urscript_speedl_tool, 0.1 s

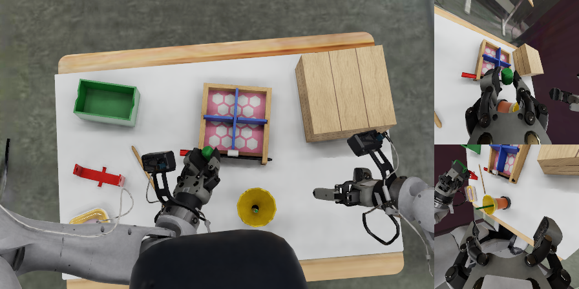R 236 1155 112, -65 73 22, 75 60 28, 120. L -16 1168 177, 33 40 85, 77 -64 0, 24. Camera 1345, 0 99 17, 100 0 0

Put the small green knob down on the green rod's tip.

speedl(in_tool([0.000, 0.000, 0.000, 0.00, 0.00, 0.00]), a=5) # right
rq_move(0) # right
speedl(in_tool([-0.041, 0.071, -0.036, -0.48, 0.10, 0.51]), a=5) # left
rq_move(233) # left
